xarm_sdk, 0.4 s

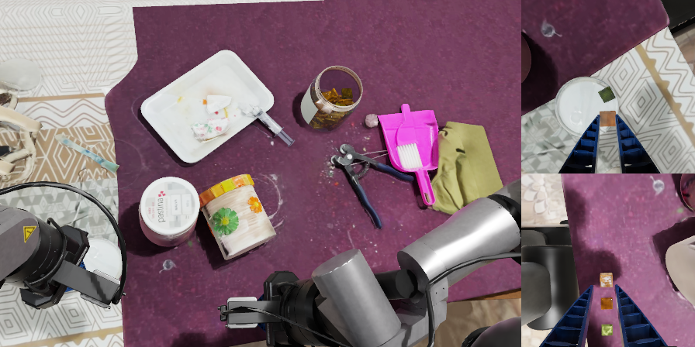R 161 46 58, 0 27 -96, 100 1 0, 28. L 230 350 43, -12 -23 -97, -91 42 1, 18. Camera 156 190 859, 30 -18 -94, -5 -98 17
right.set_servo_cartesian([161.4, 46.3, 58.3, 180.0, -15.4, 90.5])
right.set_gripper_position(232)
left.set_servo_cartesian([230.4, 349.8, 43.3, 179.5, -15.1, -114.7])
left.set_gripper_position(154)

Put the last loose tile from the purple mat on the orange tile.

right.set_servo_cartesian([163.0, 45.6, 58.7, 179.8, -15.5, 90.5])
right.set_gripper_position(223)
left.set_servo_cartesian([232.6, 348.5, 45.1, 180.0, -15.1, -115.0])
left.set_gripper_position(90)
